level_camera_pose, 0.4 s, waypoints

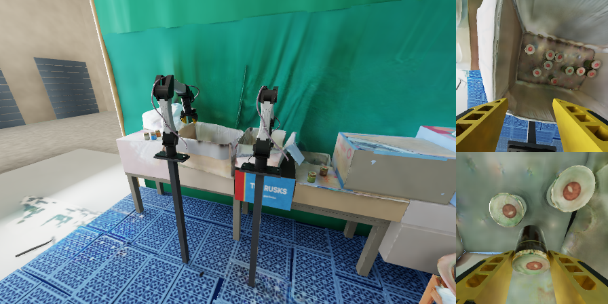R 255 474 1097, -2 100 -5, 96 0 -28, 47. L -289 288 1299, 5 96 27, 98 0 -19, 63. Camera 767, 0 38 92, 100 0 0
R564619524498600495596500472047 L428572575505596527598500481063

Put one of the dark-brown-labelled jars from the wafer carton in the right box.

R562627519496599488596501473035 L428572575505596527598500481064
